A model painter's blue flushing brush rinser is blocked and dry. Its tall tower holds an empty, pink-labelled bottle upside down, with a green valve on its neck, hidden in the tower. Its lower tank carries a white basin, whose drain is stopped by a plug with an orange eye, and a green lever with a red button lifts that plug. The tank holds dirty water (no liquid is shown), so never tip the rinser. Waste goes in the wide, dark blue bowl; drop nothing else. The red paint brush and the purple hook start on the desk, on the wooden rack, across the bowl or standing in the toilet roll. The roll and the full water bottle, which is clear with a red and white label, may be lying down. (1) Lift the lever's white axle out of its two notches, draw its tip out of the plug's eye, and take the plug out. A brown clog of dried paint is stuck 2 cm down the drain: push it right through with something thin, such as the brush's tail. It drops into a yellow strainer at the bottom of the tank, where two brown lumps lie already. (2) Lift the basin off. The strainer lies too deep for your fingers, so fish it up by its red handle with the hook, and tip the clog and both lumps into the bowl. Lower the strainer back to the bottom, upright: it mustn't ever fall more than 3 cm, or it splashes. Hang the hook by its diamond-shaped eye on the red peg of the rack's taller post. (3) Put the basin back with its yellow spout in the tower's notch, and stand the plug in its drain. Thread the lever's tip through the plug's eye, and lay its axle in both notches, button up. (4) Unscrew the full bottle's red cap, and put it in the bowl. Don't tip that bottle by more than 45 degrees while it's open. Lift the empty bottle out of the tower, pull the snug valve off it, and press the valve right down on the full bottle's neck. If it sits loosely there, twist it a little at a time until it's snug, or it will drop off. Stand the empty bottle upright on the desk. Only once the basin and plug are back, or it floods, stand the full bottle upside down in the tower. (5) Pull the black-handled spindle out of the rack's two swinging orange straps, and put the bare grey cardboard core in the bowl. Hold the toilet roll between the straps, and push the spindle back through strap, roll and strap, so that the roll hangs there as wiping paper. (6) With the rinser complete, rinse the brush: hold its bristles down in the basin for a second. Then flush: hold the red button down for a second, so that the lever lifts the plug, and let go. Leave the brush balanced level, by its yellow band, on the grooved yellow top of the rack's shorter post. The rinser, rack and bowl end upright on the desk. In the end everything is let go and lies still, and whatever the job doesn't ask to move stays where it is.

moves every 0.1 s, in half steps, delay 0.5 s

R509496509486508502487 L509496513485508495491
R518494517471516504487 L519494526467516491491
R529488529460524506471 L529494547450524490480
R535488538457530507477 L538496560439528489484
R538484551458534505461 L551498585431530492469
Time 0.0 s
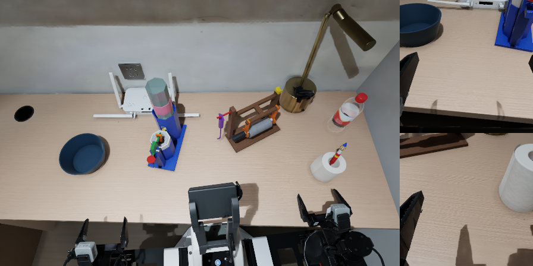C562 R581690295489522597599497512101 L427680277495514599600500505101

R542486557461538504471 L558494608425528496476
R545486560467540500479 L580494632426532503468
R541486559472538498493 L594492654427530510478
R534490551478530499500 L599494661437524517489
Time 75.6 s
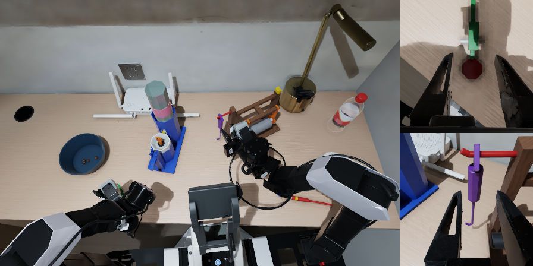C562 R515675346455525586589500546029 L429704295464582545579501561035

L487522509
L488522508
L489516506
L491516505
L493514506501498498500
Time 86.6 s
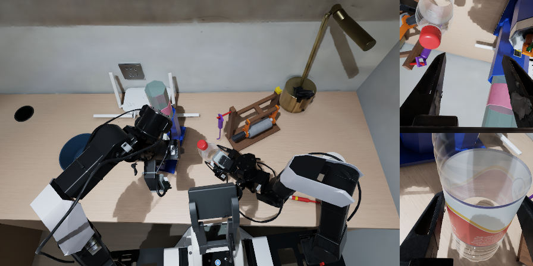C562 R500694331432535565558470576061 L477659318530589534405529509050

R488476501507498508490
R495474502505500509490
R495476502503500508490
R495476502504500506490
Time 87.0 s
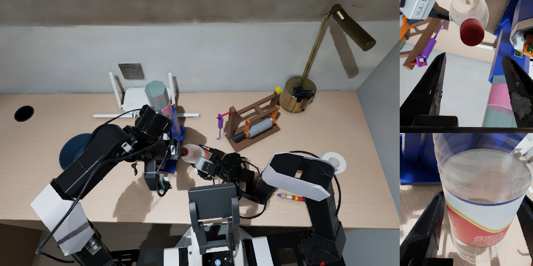C562 R488695331425529560546457578061 L477659318530589534405529509050

R495474502506500507490
R497476503504500506490
R498478504504500506490
R498480504504500506490
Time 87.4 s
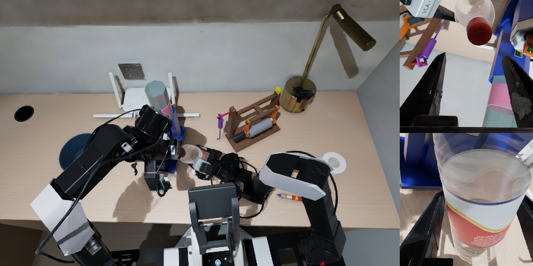C562 R486695331424528559545456578061 L477659318531589534405529509050

R498482504
R499490502
R502494501
hold
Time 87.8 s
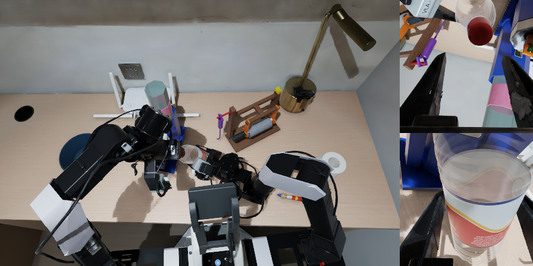C562 R486694331424527559545456578061 L477659318531589534405529509050

hold
hold
hold
hold
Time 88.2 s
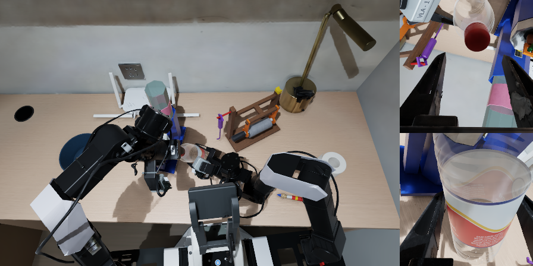C562 R486692331424525560546456577061 L477659318531589534405529509050

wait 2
L500518509
L501532516503500497500
L497528512
L497520507
L503516508
L506520507
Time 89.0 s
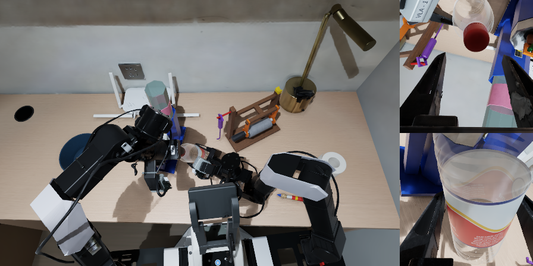C562 R486692331423524559546456577061 L477660318531589534405530509050

L504518506
L502512505
L502514505
L504516506497500501500
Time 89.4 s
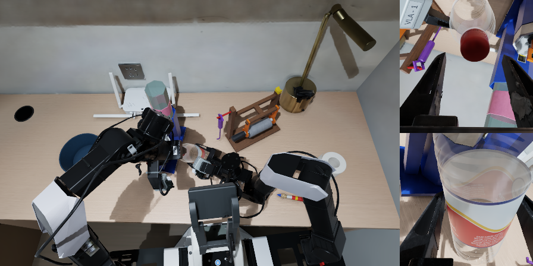C562 R486692331423524559546456577061 L478665320532588535405531509050

L503518508
L501516507
L500512504
L499508502
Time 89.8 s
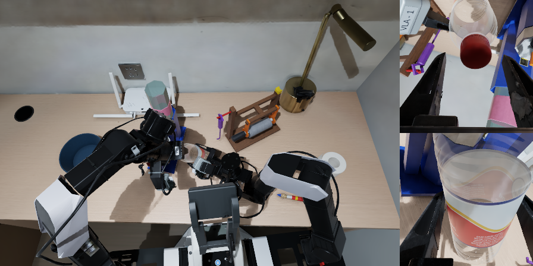C562 R486692331423524559546456577061 L479667321533588536405531510050

L499504502499500502460
L499504502499500502460
L499504502499500502474
L499504502499500502480
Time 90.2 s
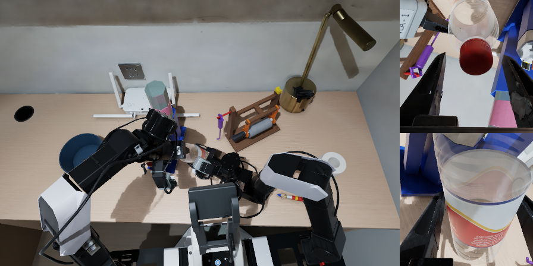C562 R486692331423524559546456577061 L479669322533588535405531509050

L499504502499500502480
L500502500499500502480
hold
hold
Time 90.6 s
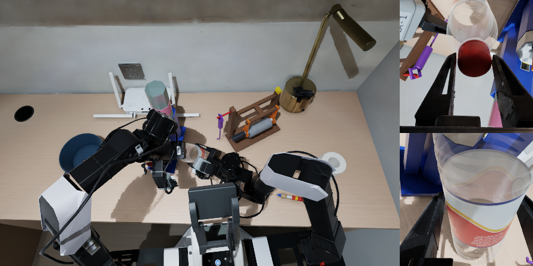C562 R486692331423524559546456577061 L479669322532588535405531509030

hold
hold
L500500500487460485490
L500498500472420469490
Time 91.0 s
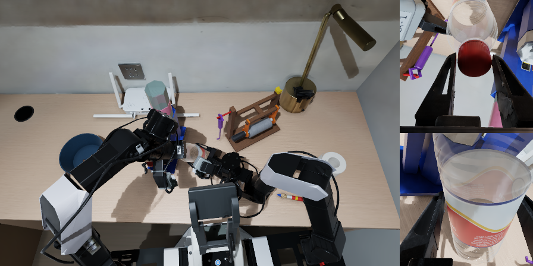C562 R486692332424525560546456577061 L480669322532588535405531509030

L498496499468410465490
L498496499469410466490
L500494500470410464490
L498494499470410464490
L498494499469412466490
L498494499469412466490
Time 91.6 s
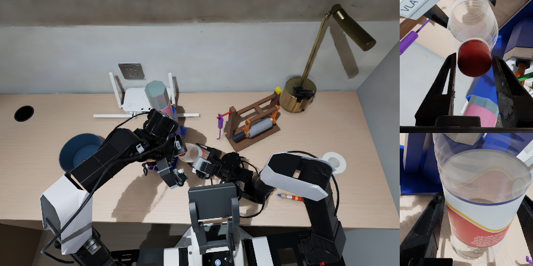C562 R486692331424525560546456577061 L480669322532588534415543469030

L498494499469410463490
L500494500469410463490
R496498498 L500496500469410463490
R496498498 L500496500469412466490
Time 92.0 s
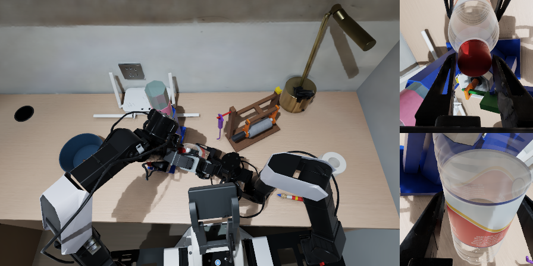C562 R486692332424525560546456577061 L480669322532588534470544415030

R496498498 L500496500469412466490
R496498498 L500496500469410463490
L499496502469410463490
L500494500470410464490
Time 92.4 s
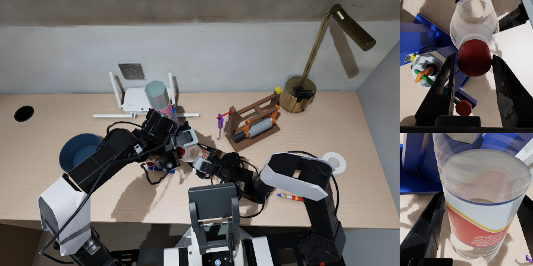C562 R486692332424525560546456577061 L479668322532588534542519411030

L500494500469410466490
L500494500469412466490
L499496502469412466490
R504504502 L499498502468410465490
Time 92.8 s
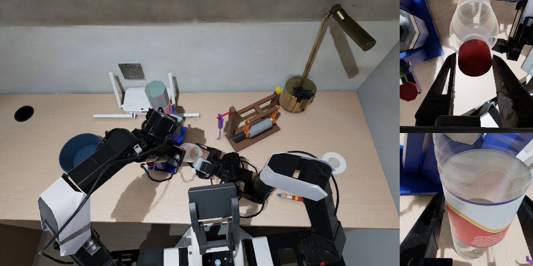C562 R486692332424525560546456577061 L479668321532588534589484458030

R504504502 L499496502468410465490
R504504502 L500496500469410466490
R504502502 L500496500470410464490
R504502502 L497496501470410464490
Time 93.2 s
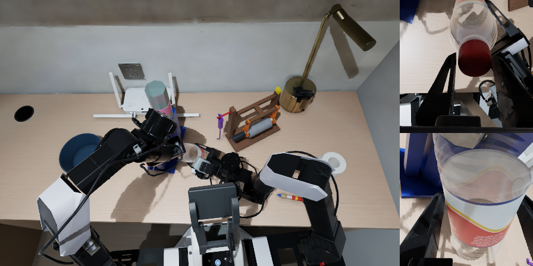C562 R485692331423524559546456577061 L479667321532588534586458530030

L497494501470412464490
L498494499468412465490
L498494499483450479490
L499494502498488495490
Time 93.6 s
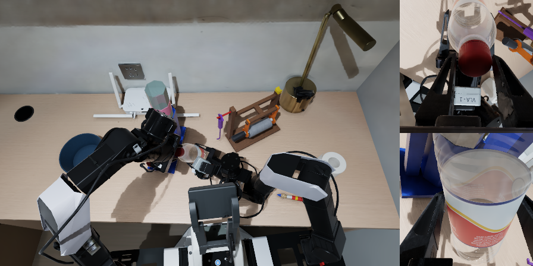C562 R485692331423524559546456577061 L479667321532588534532456584030

L498496499
L498496499
L500494500
L500494500
